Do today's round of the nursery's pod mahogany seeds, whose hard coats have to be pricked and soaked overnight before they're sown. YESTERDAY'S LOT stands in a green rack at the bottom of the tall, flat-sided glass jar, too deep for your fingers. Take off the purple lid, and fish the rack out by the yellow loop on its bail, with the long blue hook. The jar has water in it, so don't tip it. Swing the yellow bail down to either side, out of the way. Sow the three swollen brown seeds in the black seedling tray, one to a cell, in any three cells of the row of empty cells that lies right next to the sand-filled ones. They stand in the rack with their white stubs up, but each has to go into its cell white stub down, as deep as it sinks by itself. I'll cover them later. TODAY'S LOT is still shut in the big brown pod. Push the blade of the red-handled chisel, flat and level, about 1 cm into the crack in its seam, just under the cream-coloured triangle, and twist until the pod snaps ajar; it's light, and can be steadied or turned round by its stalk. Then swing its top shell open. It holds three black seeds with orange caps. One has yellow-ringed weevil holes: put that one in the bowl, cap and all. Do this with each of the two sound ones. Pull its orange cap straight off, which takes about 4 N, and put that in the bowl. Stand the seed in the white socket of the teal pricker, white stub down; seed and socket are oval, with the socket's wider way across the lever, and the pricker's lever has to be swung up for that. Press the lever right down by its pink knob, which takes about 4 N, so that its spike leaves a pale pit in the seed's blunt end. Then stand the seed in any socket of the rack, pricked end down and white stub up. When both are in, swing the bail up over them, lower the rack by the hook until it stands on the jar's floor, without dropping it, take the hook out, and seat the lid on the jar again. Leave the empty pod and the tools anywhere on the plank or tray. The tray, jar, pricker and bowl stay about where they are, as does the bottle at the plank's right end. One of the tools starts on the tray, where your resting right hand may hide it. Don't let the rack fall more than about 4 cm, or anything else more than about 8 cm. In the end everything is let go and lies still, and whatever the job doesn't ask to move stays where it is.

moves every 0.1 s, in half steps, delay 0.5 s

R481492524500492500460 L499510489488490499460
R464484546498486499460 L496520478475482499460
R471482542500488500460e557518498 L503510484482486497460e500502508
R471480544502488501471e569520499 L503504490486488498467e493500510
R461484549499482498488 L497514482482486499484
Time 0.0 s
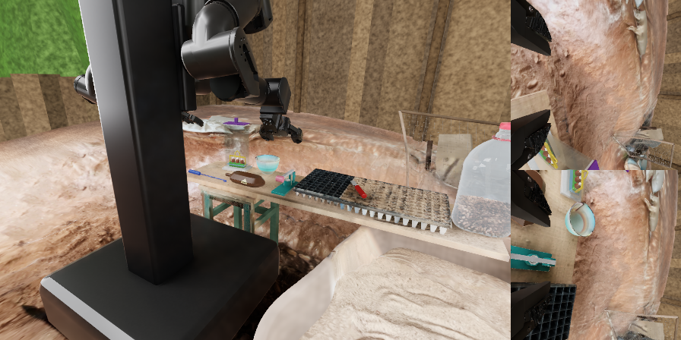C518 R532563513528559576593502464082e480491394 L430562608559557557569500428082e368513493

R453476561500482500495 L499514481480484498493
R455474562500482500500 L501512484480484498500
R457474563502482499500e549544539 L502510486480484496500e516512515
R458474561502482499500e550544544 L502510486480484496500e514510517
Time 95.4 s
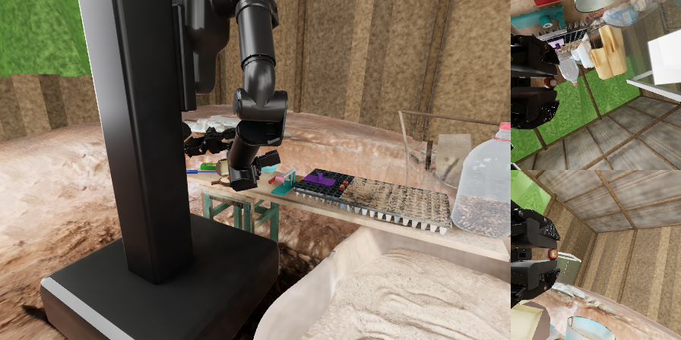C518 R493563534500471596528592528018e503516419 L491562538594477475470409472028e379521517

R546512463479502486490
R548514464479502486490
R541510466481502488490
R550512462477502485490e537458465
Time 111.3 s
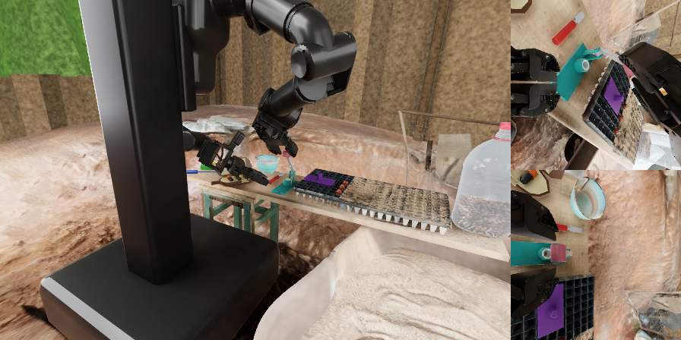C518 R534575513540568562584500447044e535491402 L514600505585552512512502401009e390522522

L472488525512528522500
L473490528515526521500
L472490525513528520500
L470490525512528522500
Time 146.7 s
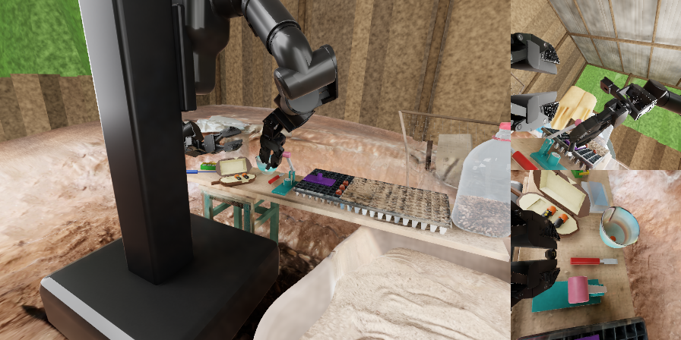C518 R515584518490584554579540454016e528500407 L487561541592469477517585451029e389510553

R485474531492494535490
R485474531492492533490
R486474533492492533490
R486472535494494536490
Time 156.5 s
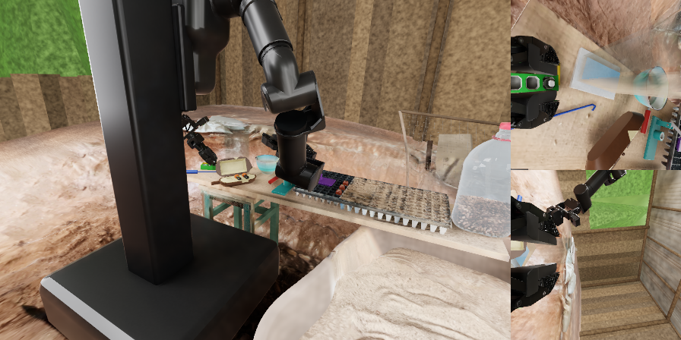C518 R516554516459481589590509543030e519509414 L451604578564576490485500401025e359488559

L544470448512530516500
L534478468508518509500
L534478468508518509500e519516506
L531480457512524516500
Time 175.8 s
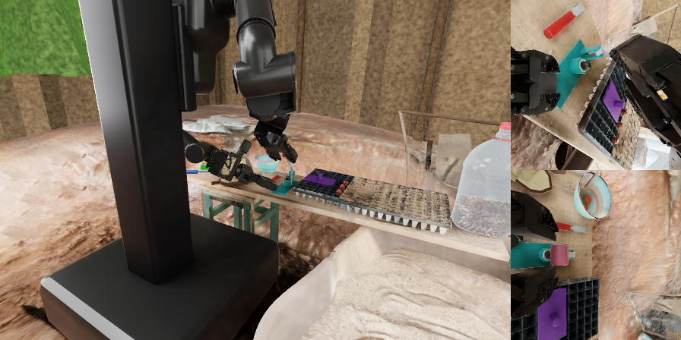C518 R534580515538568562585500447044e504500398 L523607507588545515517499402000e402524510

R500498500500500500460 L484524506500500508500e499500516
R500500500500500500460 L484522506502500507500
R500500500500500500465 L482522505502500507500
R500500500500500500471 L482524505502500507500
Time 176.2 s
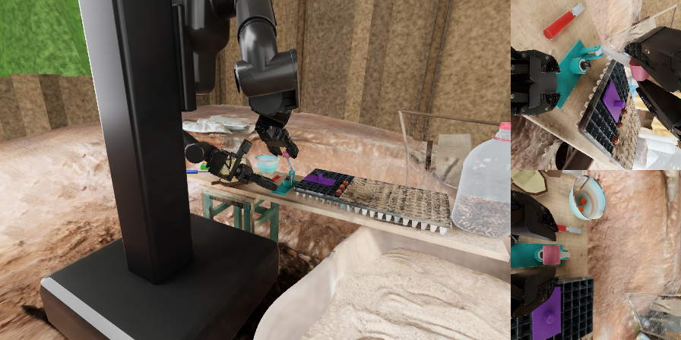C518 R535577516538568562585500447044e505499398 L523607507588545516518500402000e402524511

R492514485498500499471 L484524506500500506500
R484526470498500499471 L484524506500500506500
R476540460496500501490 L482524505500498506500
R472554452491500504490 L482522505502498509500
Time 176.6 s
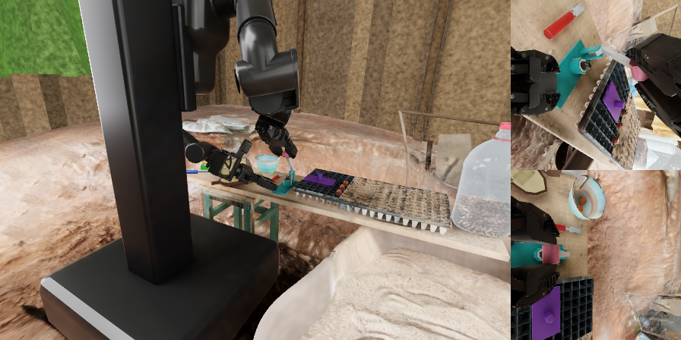C518 R535577516539568562585500447030e505499398 L523607507588546516518500402000e402524512

R467568447486500506490 L484522506502500509500e501500517
R467572447485500508490 L484524506500500506500e503500520
R471580450483500510490 L482524505500500506500
R477574458485500510490 L482522505502500507500
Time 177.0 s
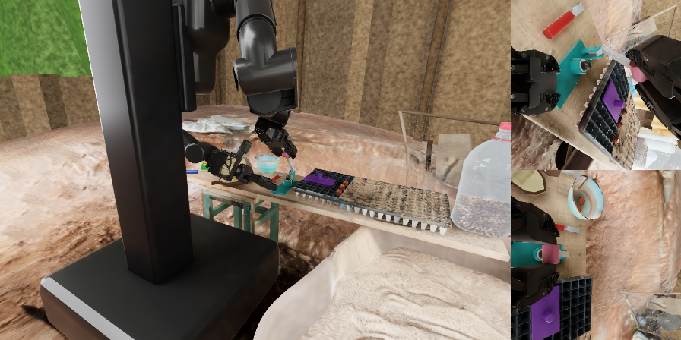C518 R535577515540565564585500447030e504498397 L523607507588545515517500402000e402524512

R484552470488500507490 L484522506502500507500
R500500500500500500490 L500500500500500500500
R500500500500500500490
R504484507 L498502501
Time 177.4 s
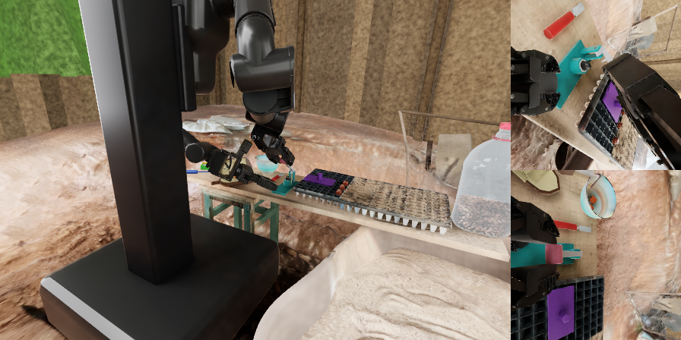C518 R531585510539569562585499447030e503497396 L523607507588545515518499402000e403524514

R507484512 L497502503
R506484514 L497502503
R506486514 L495504503
R506486514 L495504503
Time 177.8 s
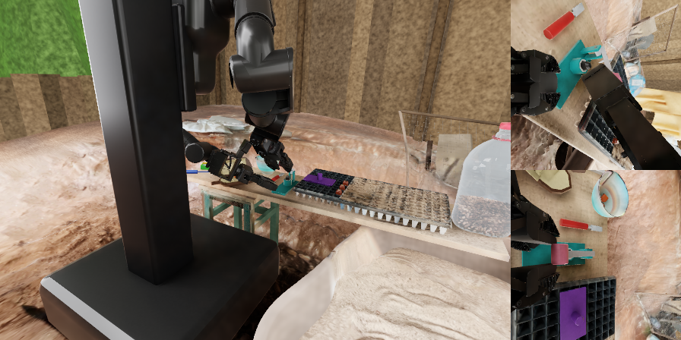C518 R530589507537572559585499447030e502497396 L523607507588545515518500402000e403524514

R507486512504500499514 L498504501
R507486512504500499512 L498504501
R508480517505500497509 L498504501
R501490502502500499500
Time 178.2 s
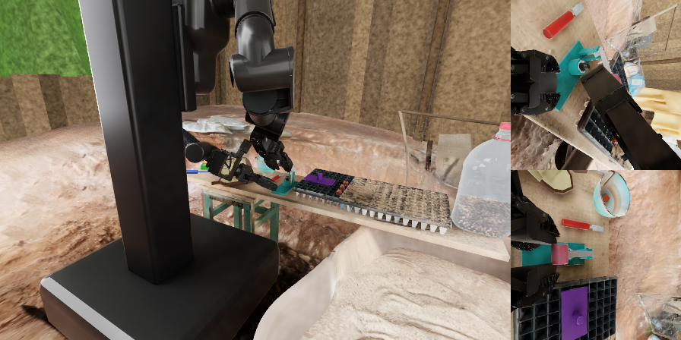C518 R530589506537572558585499447030e503497396 L523606507588545515517499402000e402524514

R501488502502500499500
R502488501502498499500
R501496496
R498504493
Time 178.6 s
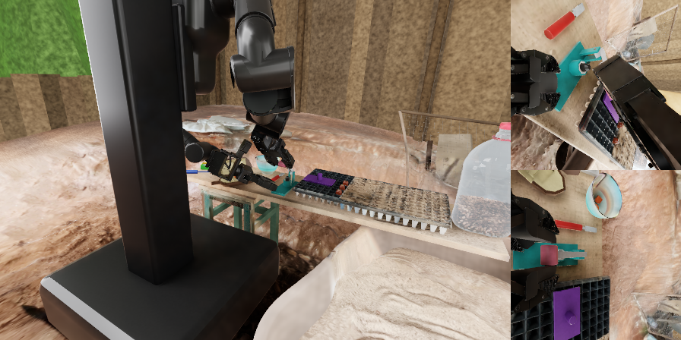C518 R531585509538570561585500447038e503497396 L523607507588546516518500402000e402524514

R496508493
R496508493
R496508493
R496508493
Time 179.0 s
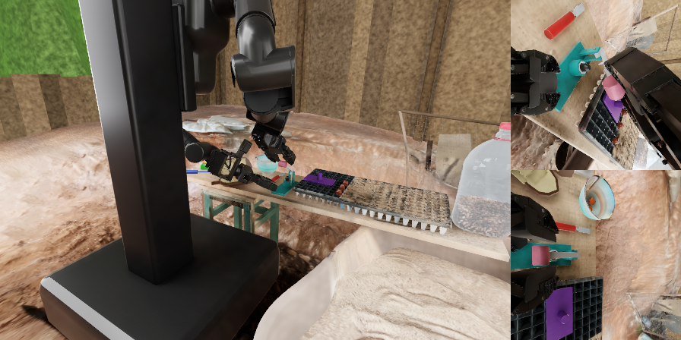C518 R532582511539567563585500448039e503497396 L523607507588546516518500402000e402524514

R496506493
R497504495
R499502498
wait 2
R495510490 L497504497
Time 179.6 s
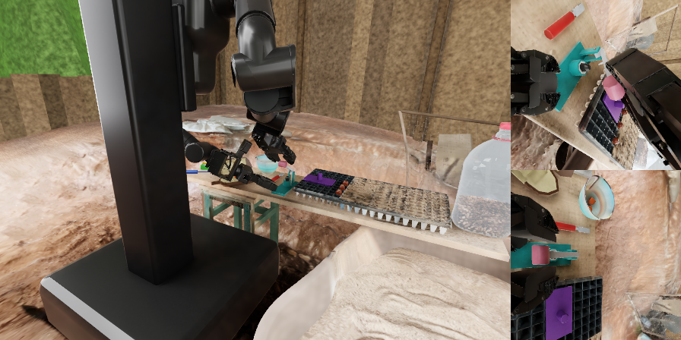C518 R532582511538568563585500448039e503497395 L523607507588546516518500402000e402524514

R489518482498500501500 L493508494499500502500
R490514485 L491512495501500504500
R497502495 L487516494500500506500
L484520497500500506500
L480526498500500506500
R501498502501500498461 L480524498500500506500
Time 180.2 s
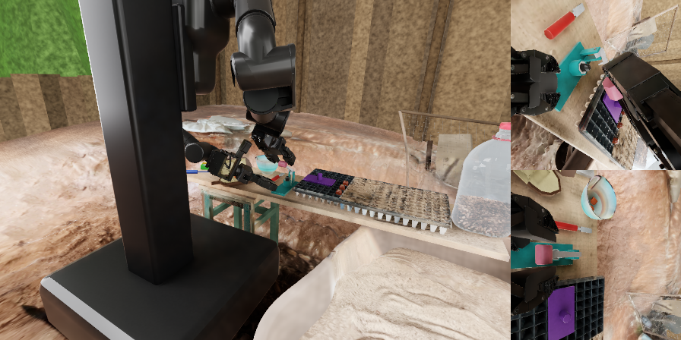C518 R531584509538569562585500448039e503496395 L523607507588545516518500402000e402524514

R501498502501500498461 L480524498500500506500
R501498502500502500470 L480524498500500508500
R499500502500500500471 L480524498500500508500e499500510
R497506495498500501471 L480524498500500506500e501500513
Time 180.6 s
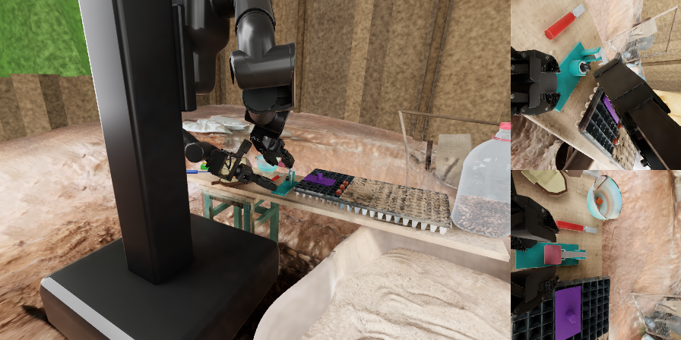C518 R530585508538569562585500448039e503496395 L523607507587546516518500402000e402524514

R495514490498500501471 L482524497502502507500
R492522485495500503490 L482524499502502507500
R489528480493500502490 L482524499500502506500
R488536478493500504490 L482524499500502506500
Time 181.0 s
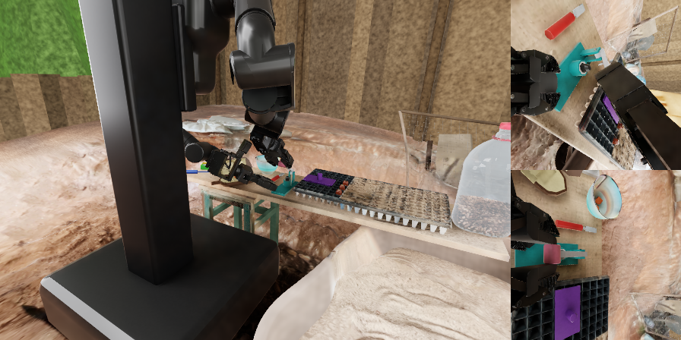C518 R530585508538569562585500448030e503496395 L523607507587546517519500402000e403524514

R486544475490500505490 L480524498500502506500
R488544476490500505490 L480524498500500506500
R489540480490500505490 L482524499500500506500
R490538483493500504490 L482524499500500508500
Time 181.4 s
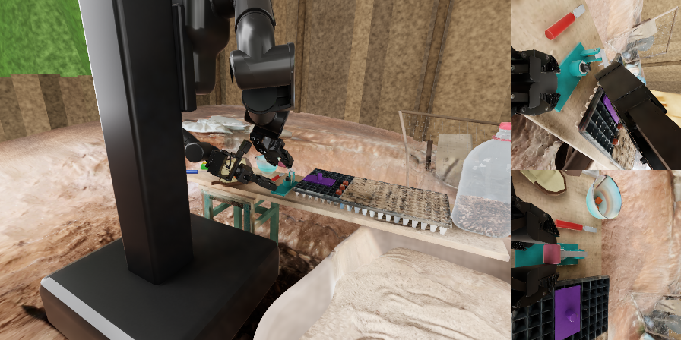C518 R530585507538569562585499448030e502496395 L523607507587546517519500402000e403524515

R492538485493500504490 L482524499500500508500
R494534486493500504490 L480524498502502507500
R496530486493500502490 L480524498502502507500
R496526486493500502490 L482524499500502506500
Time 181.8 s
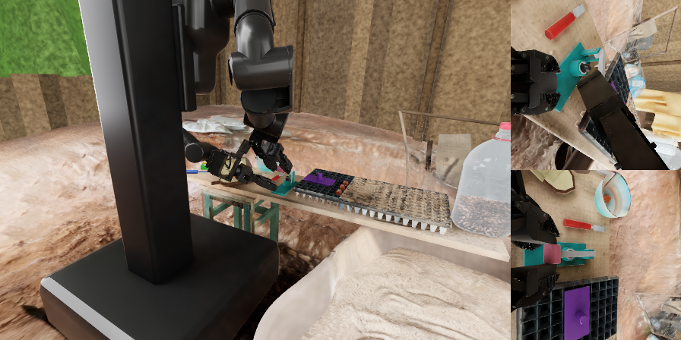C518 R529591505537572559585500448030e502497395 L523607507588545516518500402000e403524515

R496526486493500502490 L482524499500500506500
R496526484493500502490 L482524499500500506500
R497526482493500502490 L480524498500500506500e499500510
R495526482493500502490 L480524498500500508500e501500511
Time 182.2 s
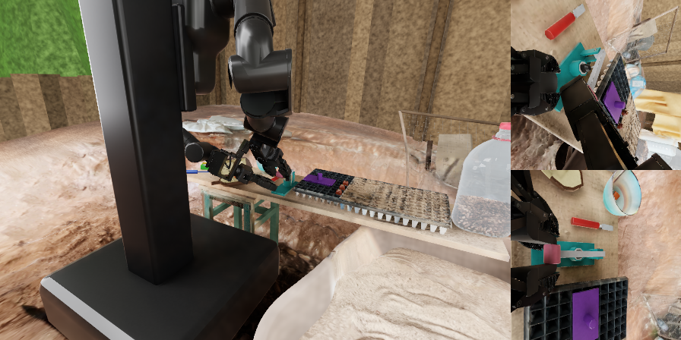C518 R528595503535574557585500448030e502498396 L523607507587546516519500402000e403524515

R495528480493500502490 L482524497502502507500
R495524480493500502490 L482524499502502507500
R497520482494500500490 L482524499500502506500
R497518482494500500490 L482524499500502506500
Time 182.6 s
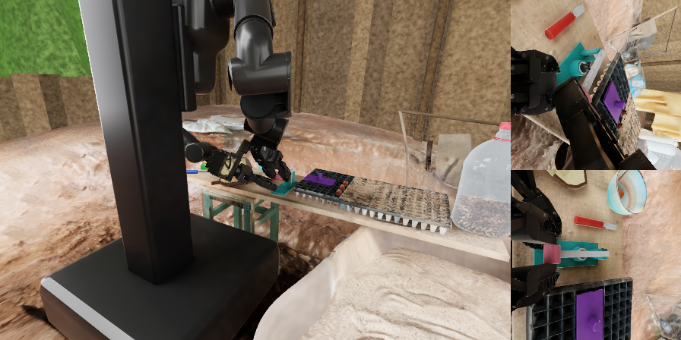C518 R528598503535575556585499448030e501499397 L523607507587546517519499402000e403524516

R497516482493500502490 L482524499500502506500
R497516482 L482524499500500508500
R497516482 L482524499502500509500
R497516482 L482524499502502507500
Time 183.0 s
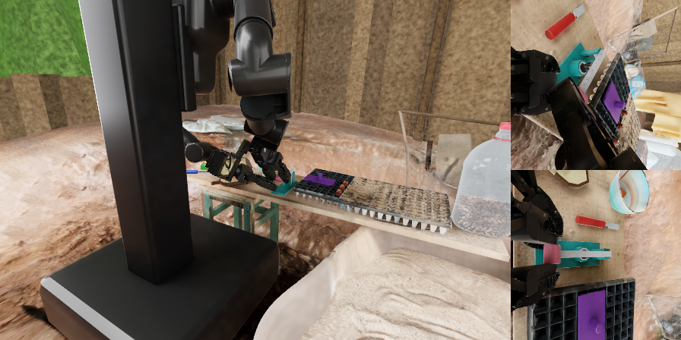C518 R528599503535576556585499448030e501499398 L523607507587546517519500402000e404524517

R497516482 L482524499500502506500
R497516482 L482524499500502506500
R497516482 L482524499500500506500
R497516482 L480524498500500506500
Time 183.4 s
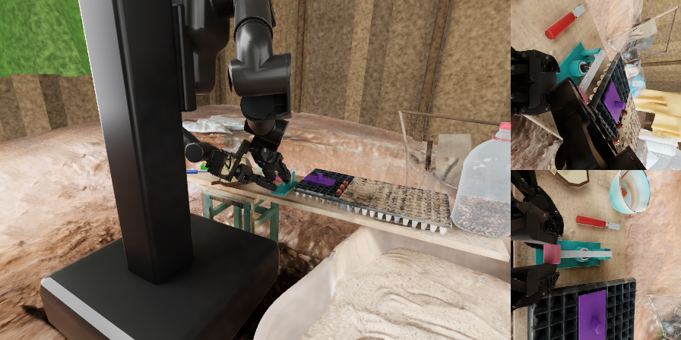C518 R528599503534576555585500448030e501500398 L523607507587546517519500402000e404524517

R497516482 L482524499500500506500
R497516482 L482524499500500508500
R497504495500500500490 L476528497502502509500
R500492508502500499490 L472534496501502511500
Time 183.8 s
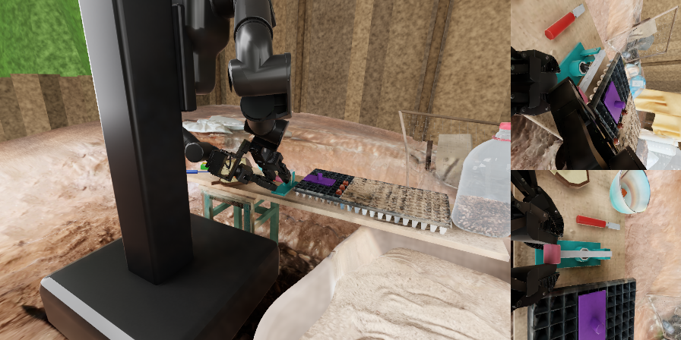C518 R528599503534576555585500448030e501500398 L523607507588546516518500402000e404524517

R501480511504500499490 L472534496502502509500
R502470513505500497490 L474532497502502509500
R504462516507500498490 L474532497502502509500
R505458518509500496490 L474532497501502511500
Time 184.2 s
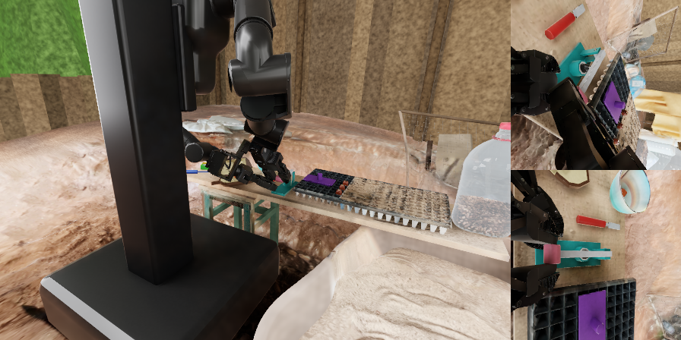C518 R528599503534576555585500448030e501499398 L523607507587546516519500402000e404524517

R507456519509500496490 L474532497501502511500
R508456521509500496490 L474532497500500508500
R510456524509500496490 L473532499500500508500
R511456526510500495490 L473532499501502511500
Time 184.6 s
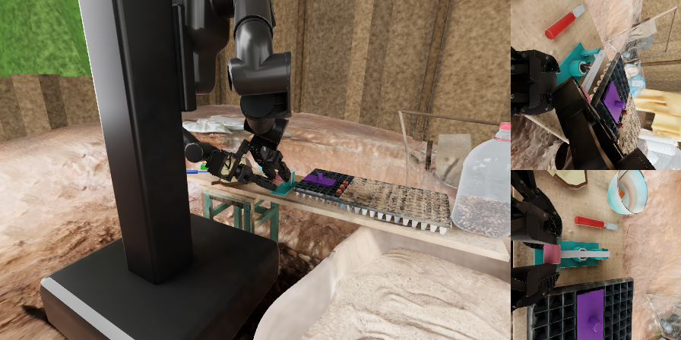C518 R528597503535575556585499447030e501499397 L523607507588545516518500402000e404524517

R513454529510500495490 L473532499501502511500
R514454529512500495490 L473532499500500508500
R516452532512500495490 L473532499500500508500
R519452535510500495490 L474532497502500509500
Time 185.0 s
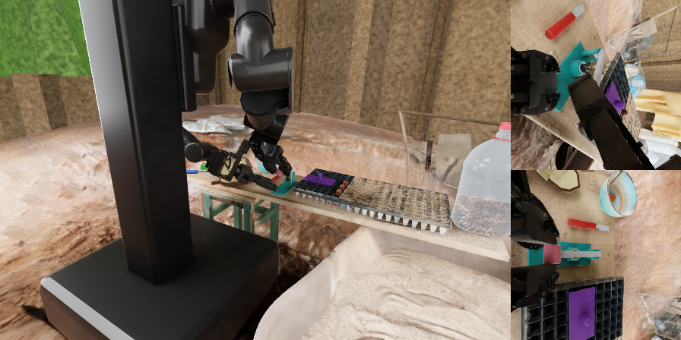C518 R528591504536573558585500448030e502497396 L523607507588545516518500402000e404524517

R521452537509500496490 L476532497501500511500
R522452540509500496490 L476532497501502511500
R525450545507500496490 L476532497499502510500
R528450548507500496490 L475532499500502508500
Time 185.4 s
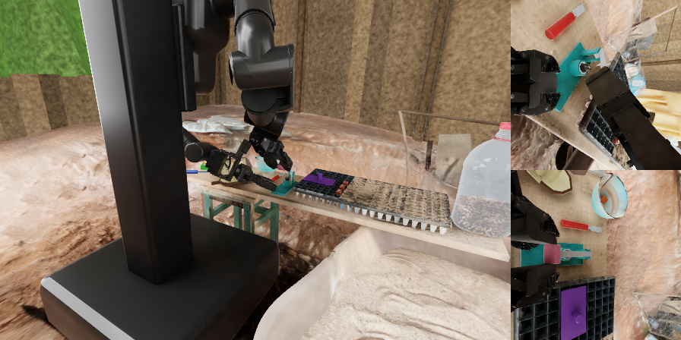C518 R530586507538570561585500448030e502496395 L523607507588545516518500402000e403524517

R525454543510500495490 L475532499502502509500
R521464535512500495490 L474532497502502509500
R516472525509502496514 L474532495501502511500
R514474523509502496513 L474532495501502511500
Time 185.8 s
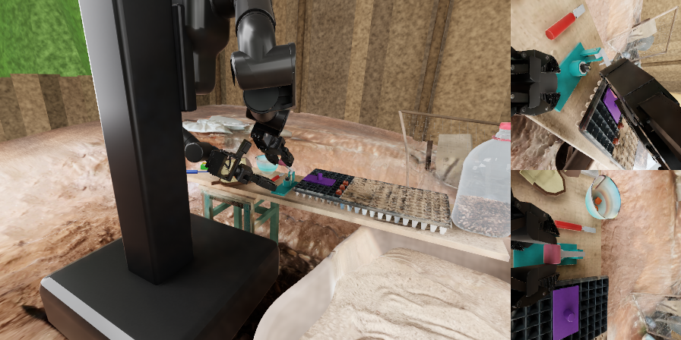C518 R531583509537570560585499448030e503496395 L523607507587546517519500402000e404524517

R502482501507500498512 L487514494500502506500
R478512460498500501506 L498496491499500502500
R481538465493500502491e479492492 L492488491
R490552485495500503490 L488482490e482498520
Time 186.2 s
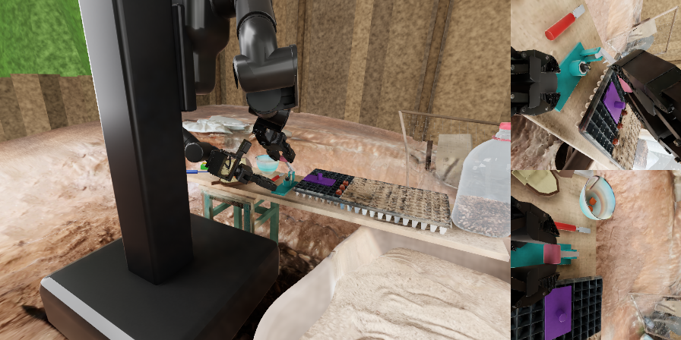C518 R533580512538570561585500448030e504497396 L523607507587546516519500402000e403524517

R499548498498500501491 L493478494e484498520
R502538501 L493476494
R501532502498500501500 L489478495
R501526502 L487482494
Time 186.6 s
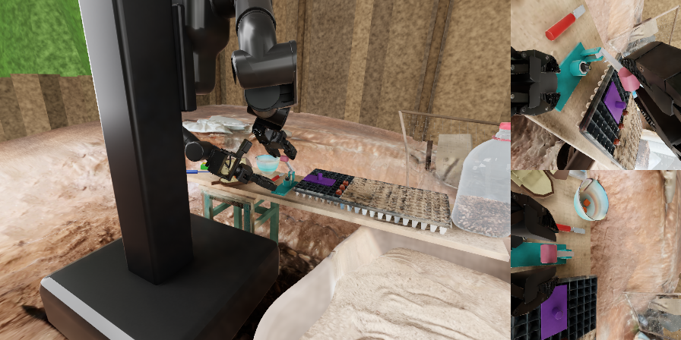C518 R532579510538568563585500448040e503496395 L522607506586548517519501402000e402524518

R501522502 L490484493
R499518502 L492486491
R501516502 L494488492
R501516502 L494488492
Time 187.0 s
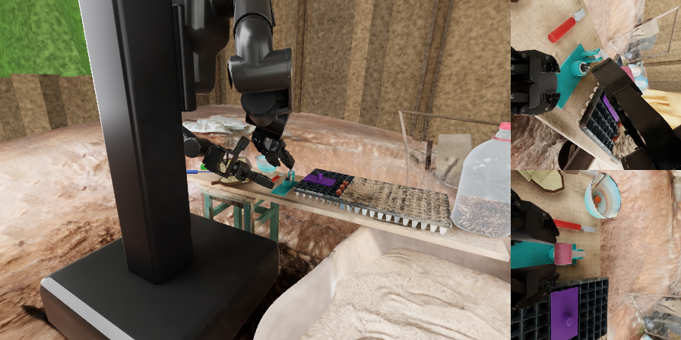C518 R532587510538569562585500448032e502498397 L519604506586548517519501402000e399524521

R502516501498500501500 L492488493
R500512500 L493490494
R499506502 L499492496
L502494494
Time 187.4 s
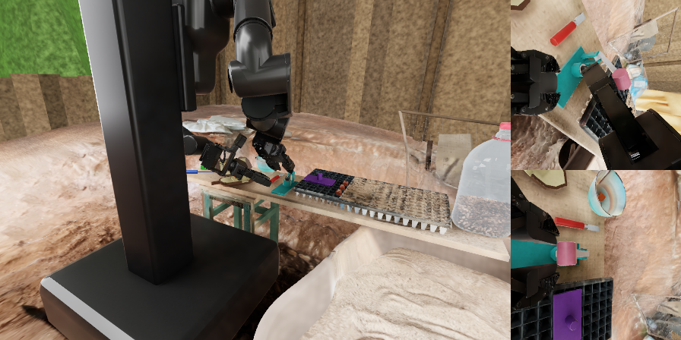C518 R532591510537569561585500448031e502500398 L517601506586548517519501402000e396523522

L503494497
L503496497
L503496497
L503496497
